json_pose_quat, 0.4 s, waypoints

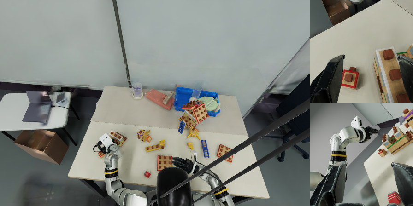R 214 -44 184, 32 94 12, 69 -15 -71, 49. L 326 374 134, 53 68 -51, 77 -64 -4, 55. Camera -103 78 1016, 66 -1 -75, 2 -100 3
{"right": {"position": [0.214, -0.044, 0.184], "rotation": [0.636, -0.648, -0.147, -0.392], "gripper": 0.049}, "left": {"position": [0.326, 0.374, 0.134], "rotation": [0.228, -0.790, -0.360, -0.441], "gripper": 0.055}}

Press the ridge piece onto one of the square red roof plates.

{"right": {"rotation": [0.637, -0.648, -0.147, -0.391], "gripper": 0.050}, "left": {"position": [0.264, 0.375, 0.045], "rotation": [0.170, -0.820, -0.297, -0.459], "gripper": 0.056}}
